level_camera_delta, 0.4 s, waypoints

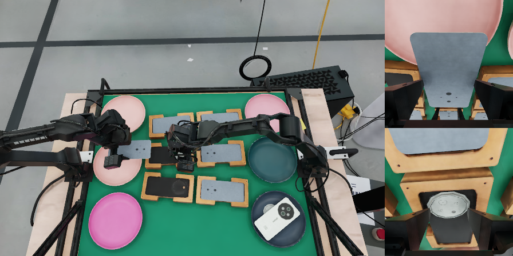R -65 953 333, -41 91 2, -6 0 -100, 52. L -266 886 328, 43 90 0, -3 1 100, 73. Camera 989, -2 91 42, 100 2 0

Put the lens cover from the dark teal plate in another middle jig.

R500500500500500500515 L500500500500500500460
